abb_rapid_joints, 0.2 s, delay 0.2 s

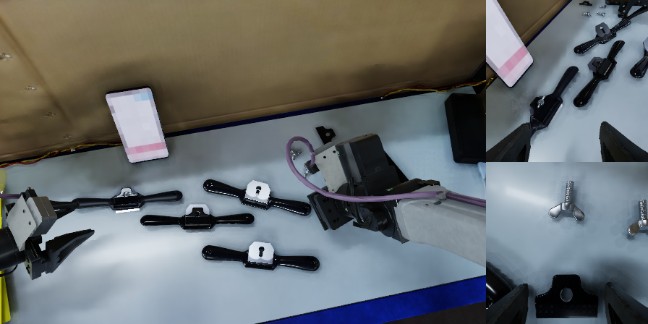R joints 11 100 40 -5 -3 -8, 336 -155 14, 41 14 -90, 33 -94 0, 53. L joints 33 118 73 -64 63 110, 344 272 110, 35 -83 -44, -92 -40 1, 49. Camera 112 50 739, 41 -8 -91, -19 -98 0
T_ROB_R: MoveAbsJ [10.7,99.5,40.3,-5.5,-3.4,-7.6], vmax, fine, tool0;
T_ROB_R: g_MoveTo 53.5;
T_ROB_L: MoveAbsJ [32.7,118.4,73.3,-63.5,62.6,110.2], vmax, fine, tool0;
T_ROB_L: g_MoveTo 49.4;

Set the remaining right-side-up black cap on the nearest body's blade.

T_ROB_R: MoveAbsJ [10.7,99.8,41.0,-6.5,-3.5,-7.6], vmax, fine, tool0;
T_ROB_R: g_MoveTo 42.1;
